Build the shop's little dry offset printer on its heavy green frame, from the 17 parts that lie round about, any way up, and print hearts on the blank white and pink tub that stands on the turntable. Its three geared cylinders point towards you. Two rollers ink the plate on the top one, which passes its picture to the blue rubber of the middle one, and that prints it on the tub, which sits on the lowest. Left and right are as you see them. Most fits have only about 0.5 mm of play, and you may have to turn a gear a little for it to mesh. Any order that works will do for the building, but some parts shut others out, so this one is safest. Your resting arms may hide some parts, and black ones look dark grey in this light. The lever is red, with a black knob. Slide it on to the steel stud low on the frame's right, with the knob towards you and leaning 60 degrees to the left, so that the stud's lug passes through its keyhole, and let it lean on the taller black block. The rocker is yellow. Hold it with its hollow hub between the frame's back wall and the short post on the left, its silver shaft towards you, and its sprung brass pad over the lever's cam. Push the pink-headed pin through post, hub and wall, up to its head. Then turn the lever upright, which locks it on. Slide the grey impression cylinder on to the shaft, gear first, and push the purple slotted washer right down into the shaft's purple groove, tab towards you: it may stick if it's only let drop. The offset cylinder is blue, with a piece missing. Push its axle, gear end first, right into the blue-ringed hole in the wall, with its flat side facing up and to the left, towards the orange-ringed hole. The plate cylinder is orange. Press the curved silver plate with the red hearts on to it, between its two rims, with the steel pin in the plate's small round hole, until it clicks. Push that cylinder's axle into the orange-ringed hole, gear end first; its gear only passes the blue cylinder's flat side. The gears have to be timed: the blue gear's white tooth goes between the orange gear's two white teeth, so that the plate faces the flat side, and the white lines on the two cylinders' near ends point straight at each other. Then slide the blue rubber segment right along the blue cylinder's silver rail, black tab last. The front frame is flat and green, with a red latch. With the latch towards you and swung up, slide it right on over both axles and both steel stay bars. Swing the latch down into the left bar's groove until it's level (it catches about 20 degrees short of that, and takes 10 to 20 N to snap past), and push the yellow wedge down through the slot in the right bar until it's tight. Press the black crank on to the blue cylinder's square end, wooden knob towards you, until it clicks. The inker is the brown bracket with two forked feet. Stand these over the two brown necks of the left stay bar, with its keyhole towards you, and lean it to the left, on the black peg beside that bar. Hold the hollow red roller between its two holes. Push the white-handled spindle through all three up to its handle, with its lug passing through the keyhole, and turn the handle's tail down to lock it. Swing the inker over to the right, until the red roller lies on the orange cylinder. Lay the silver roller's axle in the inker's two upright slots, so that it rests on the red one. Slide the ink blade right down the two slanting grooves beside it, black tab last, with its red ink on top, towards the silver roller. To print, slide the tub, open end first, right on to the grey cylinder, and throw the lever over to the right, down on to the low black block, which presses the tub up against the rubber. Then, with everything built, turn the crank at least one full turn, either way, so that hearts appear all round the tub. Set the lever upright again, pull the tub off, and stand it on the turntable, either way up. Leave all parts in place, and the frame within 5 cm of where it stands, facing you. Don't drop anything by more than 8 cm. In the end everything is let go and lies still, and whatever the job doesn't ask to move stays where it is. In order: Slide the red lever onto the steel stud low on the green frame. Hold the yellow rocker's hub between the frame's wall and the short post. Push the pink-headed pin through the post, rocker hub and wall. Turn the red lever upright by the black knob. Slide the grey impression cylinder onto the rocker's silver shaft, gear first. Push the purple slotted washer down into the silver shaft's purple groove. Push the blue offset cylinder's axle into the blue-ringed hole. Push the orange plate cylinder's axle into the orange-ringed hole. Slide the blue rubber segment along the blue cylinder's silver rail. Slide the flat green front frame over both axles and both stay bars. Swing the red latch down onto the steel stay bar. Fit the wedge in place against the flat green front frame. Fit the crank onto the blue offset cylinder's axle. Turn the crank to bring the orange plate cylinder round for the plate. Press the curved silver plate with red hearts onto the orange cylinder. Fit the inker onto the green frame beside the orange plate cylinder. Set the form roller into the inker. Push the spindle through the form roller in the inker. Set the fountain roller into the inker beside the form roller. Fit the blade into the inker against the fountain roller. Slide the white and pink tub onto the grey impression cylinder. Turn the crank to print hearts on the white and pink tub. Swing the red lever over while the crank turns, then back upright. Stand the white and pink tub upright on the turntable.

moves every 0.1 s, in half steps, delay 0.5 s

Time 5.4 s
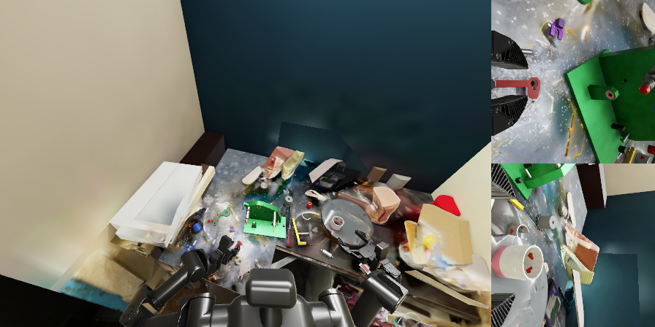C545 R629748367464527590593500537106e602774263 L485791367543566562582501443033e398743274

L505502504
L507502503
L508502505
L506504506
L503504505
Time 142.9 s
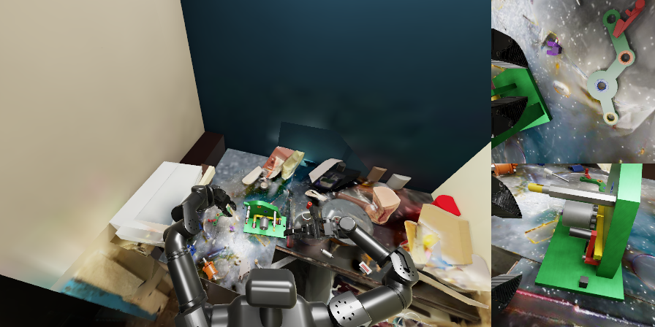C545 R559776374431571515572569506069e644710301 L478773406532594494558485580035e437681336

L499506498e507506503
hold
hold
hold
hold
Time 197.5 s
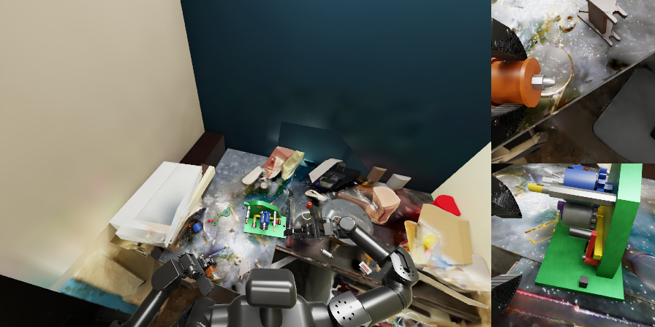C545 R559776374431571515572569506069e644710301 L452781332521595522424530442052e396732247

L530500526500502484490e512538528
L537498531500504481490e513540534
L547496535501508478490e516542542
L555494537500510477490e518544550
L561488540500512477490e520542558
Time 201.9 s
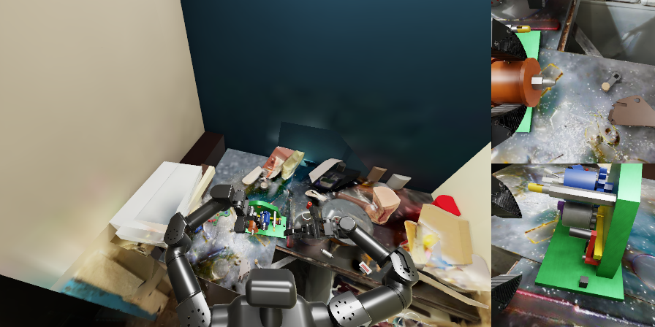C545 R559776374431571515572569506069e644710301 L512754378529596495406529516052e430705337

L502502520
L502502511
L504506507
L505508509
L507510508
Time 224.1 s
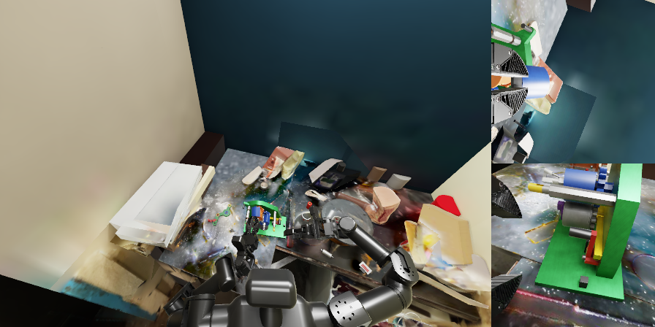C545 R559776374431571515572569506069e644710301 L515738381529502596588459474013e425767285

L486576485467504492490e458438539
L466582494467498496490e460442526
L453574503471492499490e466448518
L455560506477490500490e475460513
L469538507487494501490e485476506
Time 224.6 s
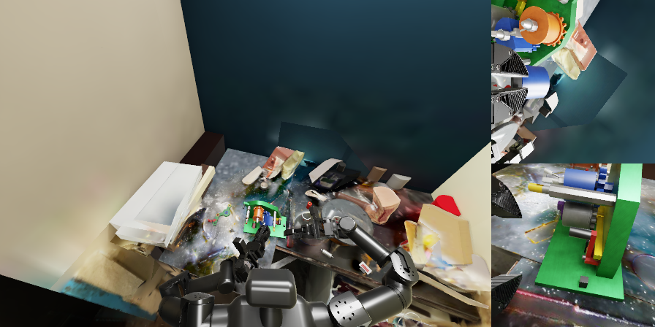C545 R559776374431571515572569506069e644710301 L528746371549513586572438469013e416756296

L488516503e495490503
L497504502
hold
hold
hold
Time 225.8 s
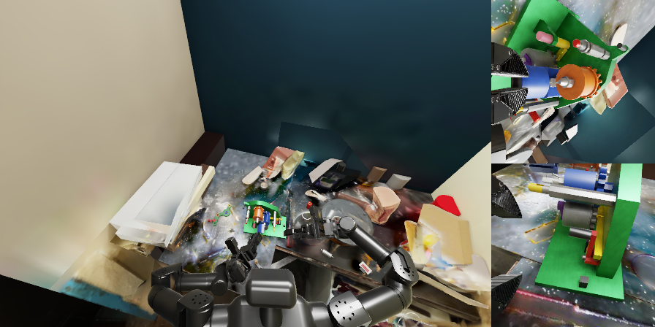C545 R559776374431571515572569506069e644710301 L518763371545532583571431488013e408744302

L504500507500502500490
L505502504
L503502505498504501490
L506502506
L501498506
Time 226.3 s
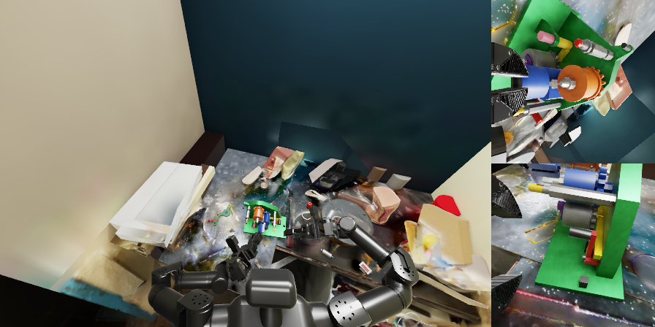C545 R559776374431571515572569506069e644710301 L519763372546534582572431488013e408743303

hold
hold
hold
hold
hold
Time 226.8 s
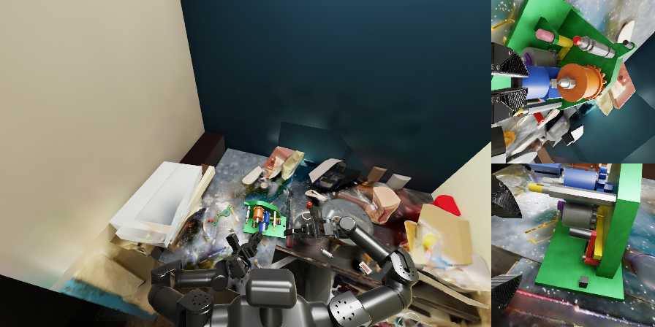C545 R559776374431571515572569506069e644710301 L519764373548535581571431487013e407742303

hold
L498500501
L497498499
L498496504
L499498505
L500498507
L500500507
L500498504
L502498503
L503500505
L501500506
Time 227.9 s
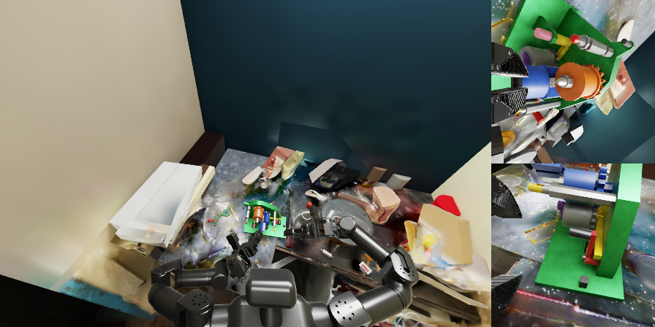C545 R559776374431571515572569506069e644710301 L520764374548535581571431487014e408742304

L501498506
L501498506
L501498506
L501500506
L501500506
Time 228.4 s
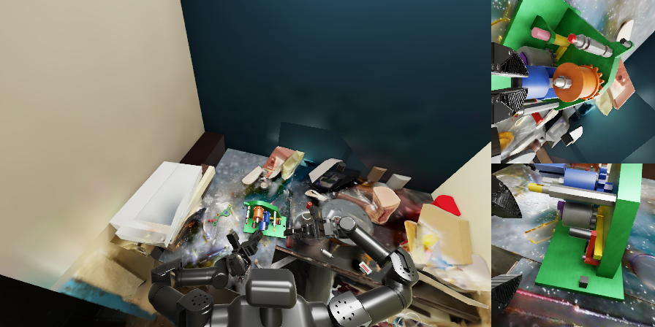C545 R559776374431571515572569506069e644710301 L520764376548535581572431487014e408742304

L500500507
L500500500
hold
hold
hold
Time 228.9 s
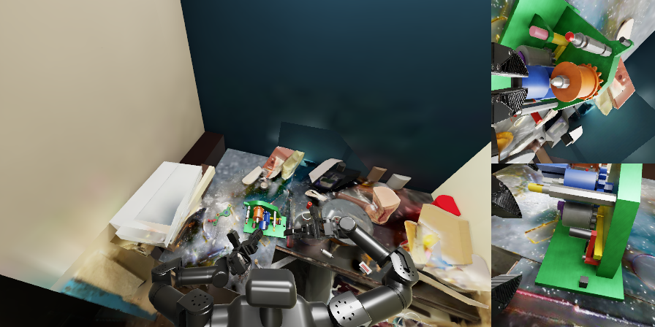C545 R559776374431571515572569506069e644710301 L520764377548535580571431487014e408742305

hold
L499500503
L501500506
L500500507
L500500500
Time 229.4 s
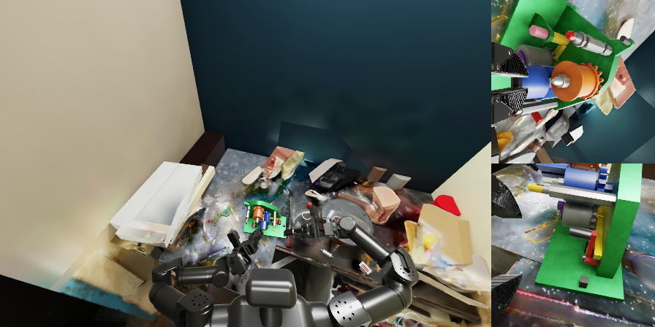C545 R559776374431571515572569506069e644710301 L521764377548535580571431487014e408742305

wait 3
L499500498
L500500496
L500500493
L497502495
L495502496
L496502498
L499502498
L501502502
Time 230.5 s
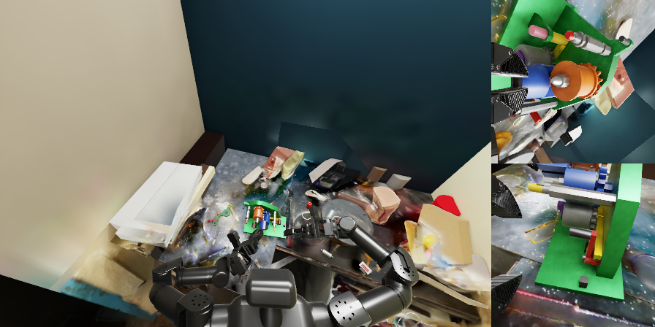C545 R559776374431571515572569506069e644710301 L520763377548534581572431487014e409742305

L502502503
L500500504
L501500506
L501500509
L499500510
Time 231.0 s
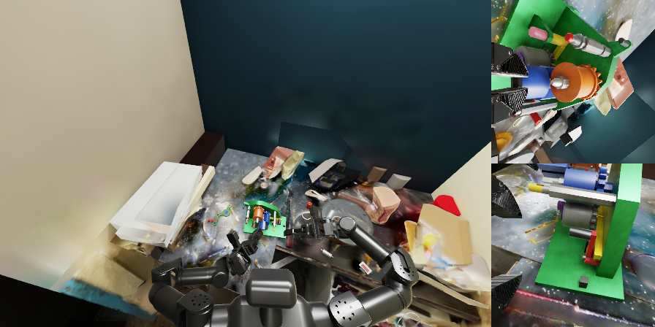C545 R559776374431571515572569506069e644710301 L520764377548534581571431487014e408742305

L500500500
hold
hold
hold
hold
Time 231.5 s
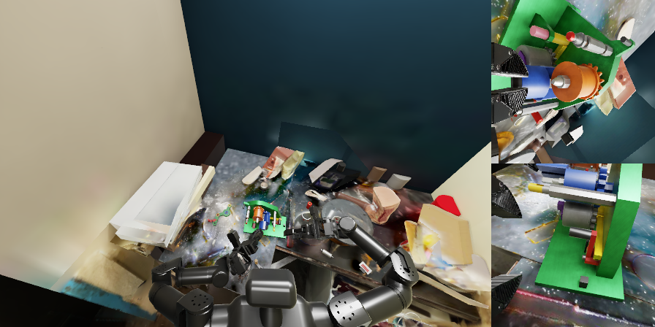C545 R559776374431571515572569506069e644710301 L520764377548535580571431487014e408742305

L500500504
L501500506
L500500500
hold
L499500498
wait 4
L501500497
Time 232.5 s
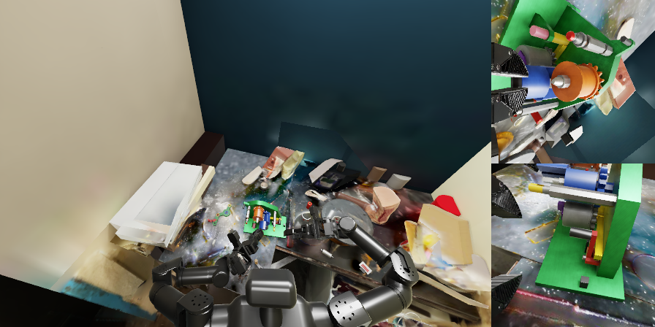C545 R559776374431571515572569506069e644710301 L520764377548535581571431487014e409742305

L499500494
L499500494
L501502495497502499490
L501502497495504499490
L500498500
L500496504
L503498505
L503500505
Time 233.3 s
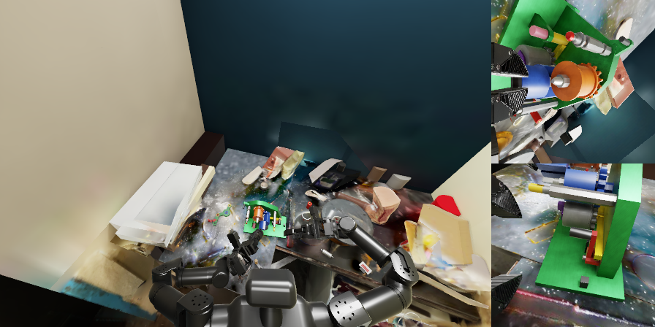C545 R559776374431571515572569506069e644710301 L520764376548535581571431487014e408742305

L503498505
L503500505
L502500508
L500500500
L500500500
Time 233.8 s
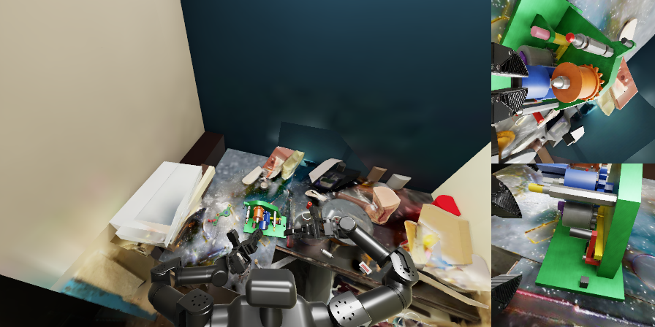C545 R559776374431571515572569506069e644710301 L520764377549536579571430488014e408741305

hold
hold
hold
L499500498
L500500496
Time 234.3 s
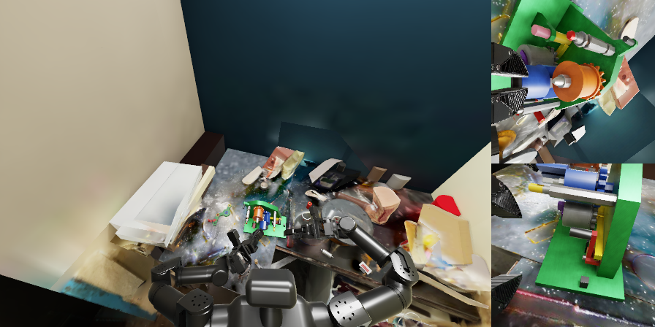C545 R559776374431571515572569506069e644710301 L521764377550536579571430487013e408741305

L499500494
L497502495497502499490
L496502498
L498500501
L501498502
L502500503
L503500505
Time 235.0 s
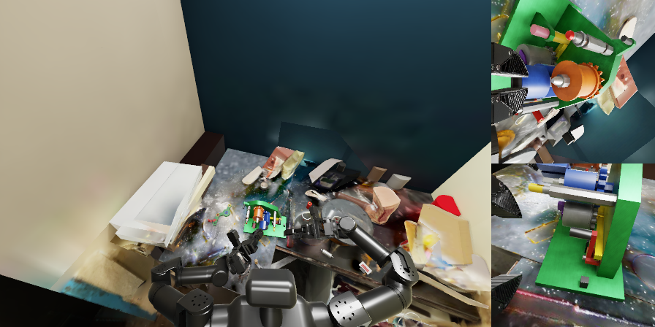C545 R559776374431571515572569506069e644710301 L520764376549536579571430487013e408741305

L503500505
L501500509
L500500500
hold
hold
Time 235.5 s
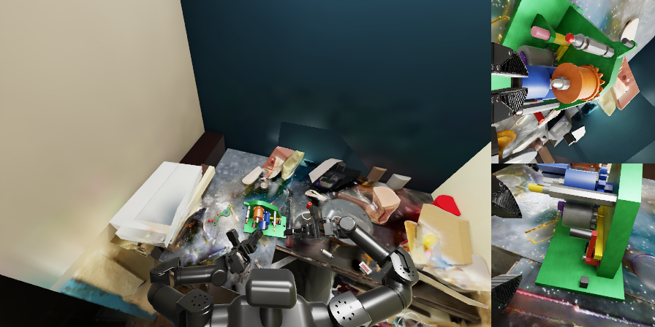C545 R559776374431571515572569506069e644710301 L520764377550537578570430488013e407740305

hold
hold
L501498502499500503490
L501494502
L500494500500500504490
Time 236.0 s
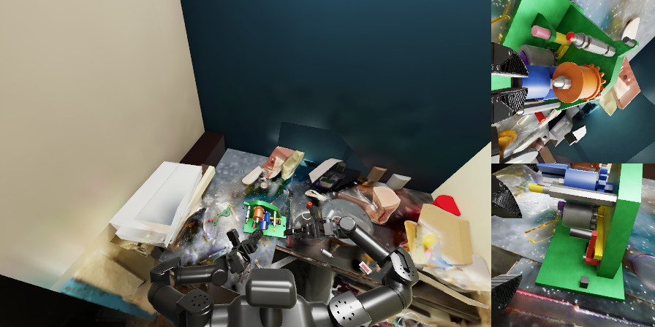C545 R559776374431571515572569506069e644710301 L520764377550537578570430487013e407740305

L497496499
L497496499
L497500499
L500500500500502496490
L502502499499502494490
L500504500499500494490
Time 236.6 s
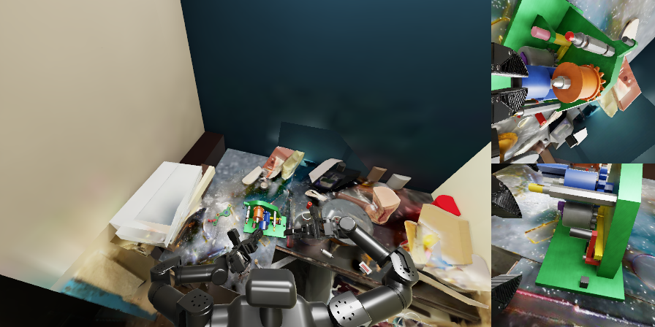C545 R559776374431571515572569506069e644710301 L520764377549538578572432488013e407740306

L502502499
L502500499500500496490
L499498498
L497498499
L496496500
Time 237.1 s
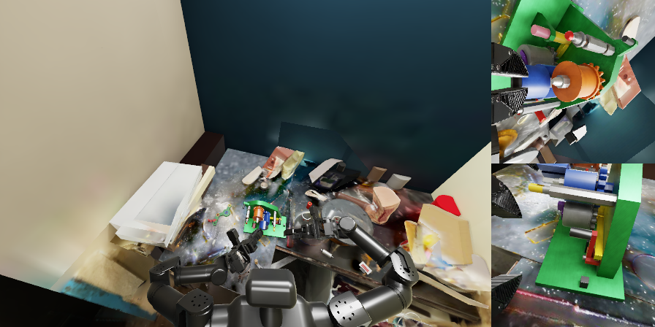C545 R559776374431571515572569506069e644710301 L521764377551536578570429487013e407740305

L497498499500500504490
L499502498500500507490
hold
hold
hold
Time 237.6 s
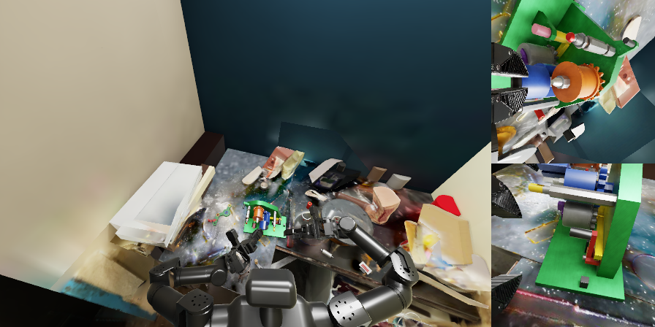C545 R559776374431571515572569506069e644710301 L520763377551535578568428488013e407740304

hold
L500500500
hold
hold
hold
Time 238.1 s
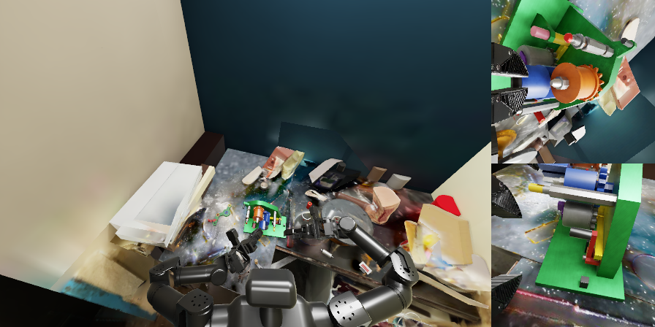C545 R559776374431571515572569506069e644710301 L520763377550537578570430488013e407740305

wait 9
L501500502
L500500504
L501500506
L501500509
L501500509
L499500510
L501500509
L502500511
L502498511
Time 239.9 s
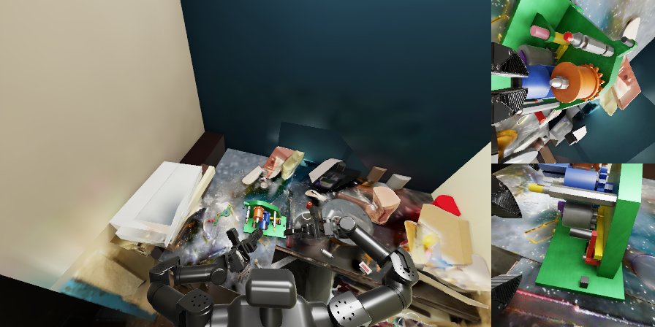C545 R559776374431571515572569506069e644710301 L520763377551537578570430488014e407740305

L501498509
L501500509
L502500511
L502500511
L501498509
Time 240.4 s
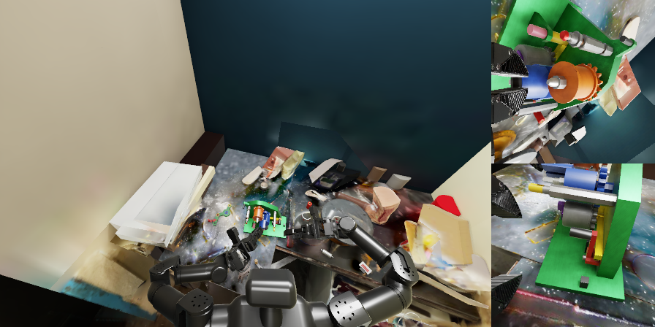C545 R559776374431571515572569506069e644710301 L520763379551537578570430488014e407740306

L501498509
L501500509
L502500511
L501498509
L500498507
